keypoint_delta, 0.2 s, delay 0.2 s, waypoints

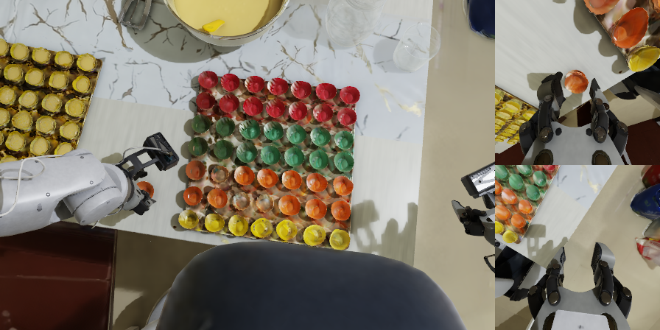R 402 828 104, -21 81 56, 90 -7 43, 52. L -217 940 132, 13 99 11, 61 1 -79, 46. Camera 980, 0 98 20, 100 0 0

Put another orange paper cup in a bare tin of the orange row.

R500499501496501496504501500 L499499500496500506507501493
